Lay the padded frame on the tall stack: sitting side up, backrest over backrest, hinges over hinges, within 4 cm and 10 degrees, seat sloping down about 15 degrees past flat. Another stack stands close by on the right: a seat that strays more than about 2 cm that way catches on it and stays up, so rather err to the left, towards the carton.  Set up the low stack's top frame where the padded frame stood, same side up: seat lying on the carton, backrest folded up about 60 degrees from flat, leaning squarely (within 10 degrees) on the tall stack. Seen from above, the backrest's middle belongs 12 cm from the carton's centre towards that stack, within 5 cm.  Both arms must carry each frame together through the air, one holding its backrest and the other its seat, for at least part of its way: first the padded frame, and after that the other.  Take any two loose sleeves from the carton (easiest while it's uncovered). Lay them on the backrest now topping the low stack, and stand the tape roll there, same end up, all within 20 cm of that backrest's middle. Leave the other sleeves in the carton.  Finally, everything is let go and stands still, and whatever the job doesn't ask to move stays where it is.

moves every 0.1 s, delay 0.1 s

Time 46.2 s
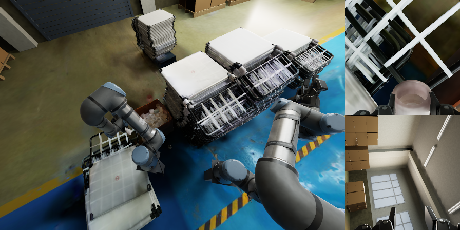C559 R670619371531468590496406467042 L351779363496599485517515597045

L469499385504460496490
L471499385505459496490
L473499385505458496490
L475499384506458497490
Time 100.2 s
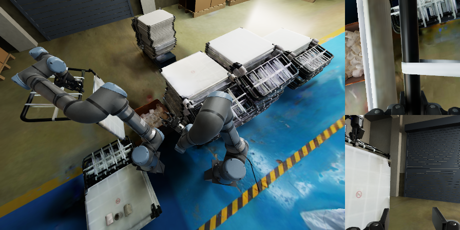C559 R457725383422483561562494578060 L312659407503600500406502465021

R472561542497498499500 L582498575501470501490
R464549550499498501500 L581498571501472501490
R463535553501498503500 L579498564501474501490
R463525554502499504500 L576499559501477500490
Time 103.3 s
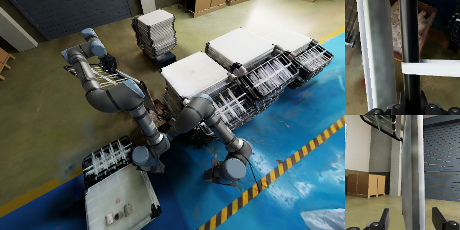C559 R438744411422479558561495579060 L362659448501600502439502421021

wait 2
R495500506500499500492 L499501498
R490499511500498500492 L498501496
R484499518500496500492 L497501493
R480499523499495499490 L495501491
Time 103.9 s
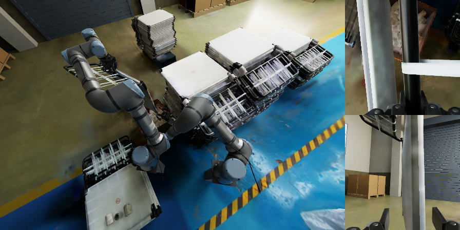C559 R436743412421479558560495580053 L362659447501600502439502421021

R474498527499495499500 L495500490
R470497529499496499500 L495500491
R468496528 L496500493
R468495527 L497500495
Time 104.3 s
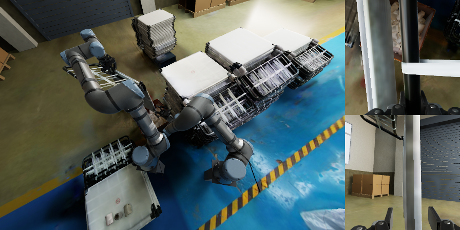C559 R430742419419480555557495582050 L361659445501600502439502421021

R470495524 L498500497
R472495521 L499500498
R476496517 L499500499
R480497514
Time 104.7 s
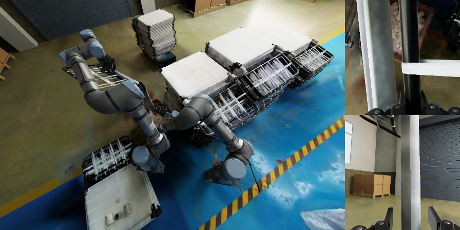C559 R423740424418480554556495583050 L361659444501600502439502421021

R486499509
R491501505
R495502503
R498502501
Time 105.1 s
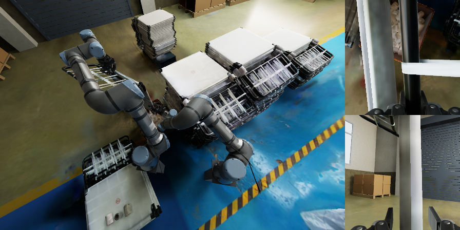C559 R419739427418480554556495583050 L361659444501600502439502421021

R499502500
hold
hold
hold
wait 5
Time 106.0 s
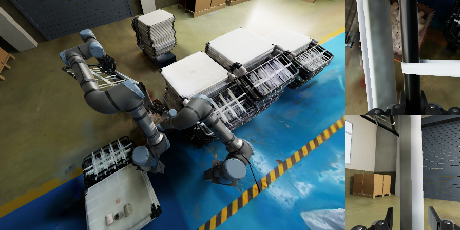C559 R419740427418480554556495583050 L361659444501600502439502421021

hold
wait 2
R500500501500500500460
R500500501500500500460
R500500501500500500460
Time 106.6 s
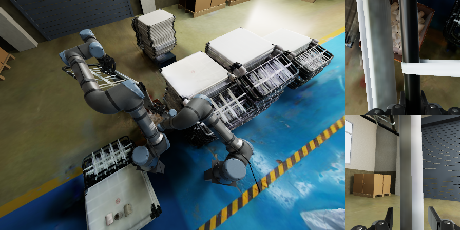C559 R419740426418480554556495583050 L361659444501600502439502421021

hold
R500499501500500500464
R500499501500500500478
R500499501500500500481
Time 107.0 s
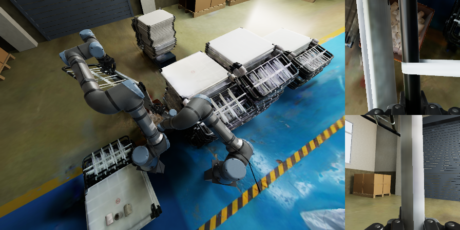C559 R419740427418480554556495583020 L361659444501600502439502421021

R500499500500500500481
R500499500500500500481
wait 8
R500500498502501499490 L497503494502500499490
R501501496504501498490 L495505488504501498490
R503502492508503496490 L491510478507503495490
R503502489510504494490 L488512469509504493490
R506502485514505491490 L484517460513505491490
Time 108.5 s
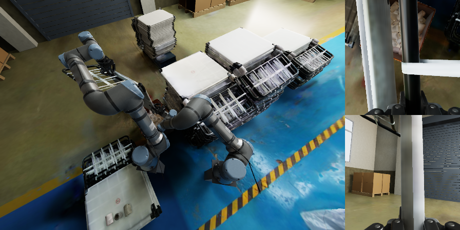C559 R420741425419480555557490582020 L359660441504600505438507422021

R508503483516506489490 L481522453515506489490
R512502480519507486490 L478528446519507486490
R514501478521508484490 L476533441521508483490
R518497476524508481490 L473541437524508480490
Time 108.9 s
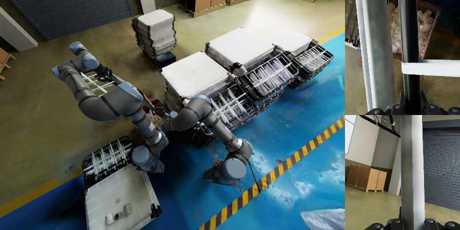C559 R422742421419481556559474576020 L354666430515597518436523427021

R521494475526509478490 L472546435526509478490
R524488474527509476490 L471551436528508476490
R525483474528509474490 L471554437529508475490
R523478473529508473490 L472559440529507473490
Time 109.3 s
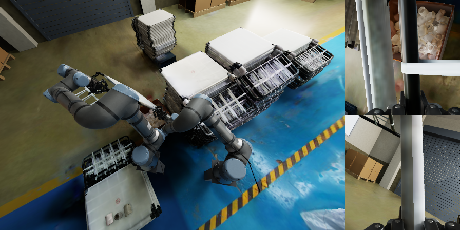C559 R427741416420483558558451565020 L348676416532589533437546437021

R521475473529507472490 L472562443529506472490
R519473473528507472490 L473568449529506471490
R517471473528506471490 L475570453529505471490
R516467474527506471490 L481572462529505470490
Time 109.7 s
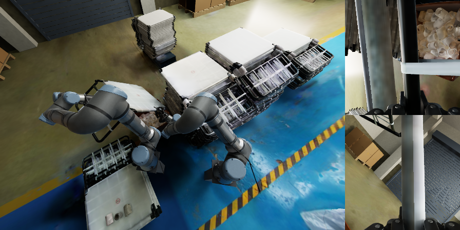C559 R433734409421487559545423544020 L340693400555566551449575458021

R516464475527506470490 L486572469528505470490
R515462475527506470490 L492573477527505469490
R513460474527506469490 L496573483527505469490
R510455472526506469490 L501569488526505468490
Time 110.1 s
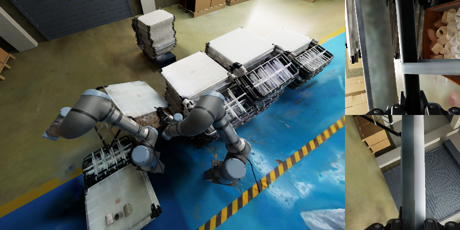C559 R437726403421493561525406523020 L337711393571538560468593480021

R507451471525506468490 L505566492526505468490
R515440473525506468490 L521555501525505467490
R523431476524506468490 L537545510525505467490
R536425482524506468490 L558534521523505467490
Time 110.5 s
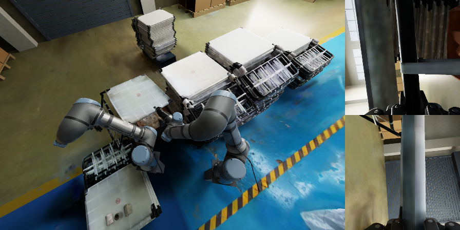C559 R439713397424500565500400501020 L339726392579504561493600502021

R547421487523506469490 L575527530522505468490
R545437491521505471490 L577531532520504470490
R540454494519504473490 L574538532518503472490
R528485496514503479490 L557549525514502478490
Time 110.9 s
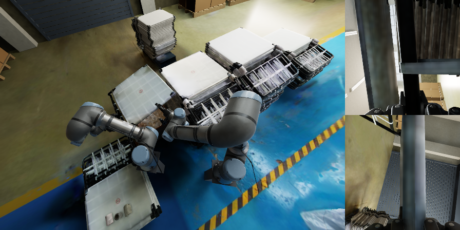C559 R450696394428506569475405483020 L357734399579473555519596520021

R518510498511502483490 L541558519510501483490
R510528499507501489490 L526561513507500488490
R505538500505501492490 L516560509505500492490
R503539501503501495490 L509554506503499495490
